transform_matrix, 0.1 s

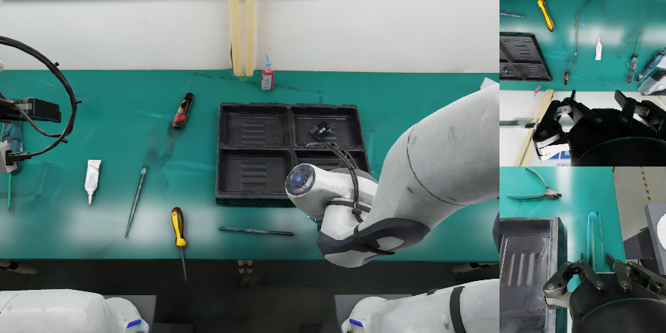R 247 -280 21, -2 -50 -86, -100 5 -1, 54. L 349 392 390, 47 1 -88, -1 100 0, 88. Camera 2 -6 847, 47 -1 -88, 0 -100 1
right matrix: -0.045 -0.999 -0.020 0.247 -0.862 0.048 -0.505 -0.280 0.505 -0.006 -0.863 0.021; gripper: 0.054
left matrix: -0.884 -0.015 0.468 0.349 -0.013 1.000 0.006 0.392 -0.468 -0.001 -0.884 0.390; gripper: 0.088

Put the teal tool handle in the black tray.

right matrix: -0.038 -0.999 -0.016 0.247 -0.865 0.041 -0.500 -0.280 0.501 -0.006 -0.866 0.022; gripper: 0.014
